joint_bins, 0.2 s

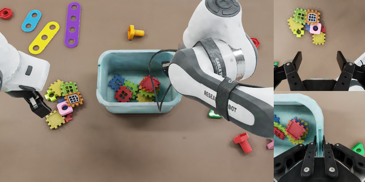R joints 15 9 12 -117 5 129 22, 507 -110 100, -1 12 -99, 6 -99 -12, 14. L joints -17 -26 -4 -143 -7 118 38, 386 270 170, 1 -7 -100, -79 -61 4, 77. Camera 150 0 856, 38 2 -93, 6 -100 1

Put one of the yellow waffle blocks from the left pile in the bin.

128 128 128 128 128 128 128 0 129 125 130 125 128 128 131 225
